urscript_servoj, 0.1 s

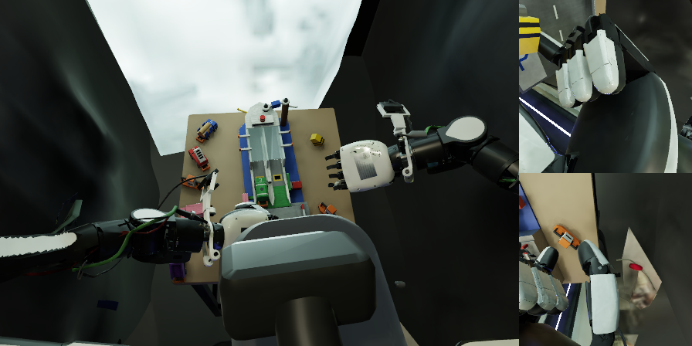R joints -16 -40 60 -106 62 -8, 367 -182 125, -25 0 -97, 5 -100 -1, 26, tips 43 99 66, 46 47 71, 22 75 5, 35 74 -9, 46 75 -28. L joints 38 -43 29 72 -25 54, 279 61 84, -2 0 -100, -10 -99 0, 18, tips 40 -96 71, 39 -51 72, 22 -73 14, 35 -74 -2, 50 -73 -16. Camera 22 43 765, 51 -3 -86, -4 -100 1
servoj([-0.2763, -0.6968, 1.0488, -1.8558, 1.0777, -0.1458]) # right
rq_move(184) # right
set_thumb([0.043, 0.099, 0.066]) # right
set_index([0.046, 0.047, 0.071]) # right
set_middle([0.022, 0.075, 0.005]) # right
set_ring([0.035, 0.074, -0.009]) # right
set_little([0.046, 0.075, -0.028]) # right
servoj([0.6603, -0.7495, 0.4989, 1.2510, -0.4290, 0.9485]) # left
rq_move(205) # left
set_thumb([0.040, -0.096, 0.071]) # left
set_index([0.039, -0.051, 0.072]) # left
set_middle([0.022, -0.073, 0.014]) # left
set_ring([0.035, -0.074, -0.002]) # left
set_little([0.050, -0.073, -0.016]) # left

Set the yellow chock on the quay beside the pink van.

rq_move(170) # right
set_index([0.046, 0.048, 0.071]) # right
servoj([0.6184, -0.7524, 0.6479, 1.4250, -0.5832, 0.8000]) # left
rq_move(255) # left
